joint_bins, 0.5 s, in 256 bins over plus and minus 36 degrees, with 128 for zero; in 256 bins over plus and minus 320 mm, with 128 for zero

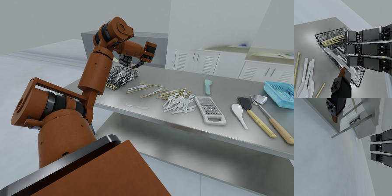R joints 109 -81 -140 -45 -98 95 148, 501 -437 -225, 58 13 -80, -15 99 5, 114, tips -129 -30 147, -227 -163 111, -203 -195 108, -176 -221 95. L joints -44 60 -97 64 -57 -72 98, 548 911 128, -37 -5 -93, -56 81 18, 14, tips -133 70 119, -117 88 115, -87 108 115, -63 132 104. Torso joints 385. Base. Head 53 35. Camera 57 44 513, 50 65 -57, 80 -60 0

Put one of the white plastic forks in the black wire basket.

128 128 128 128 128 128 128 255 128 128 128 128 128 128 128 128 128 128 128 128 96 76 135 139 176 202 175 27 128 128 128 128 128 128 128 128 128 128 128 128 128 128 128 128 128 128
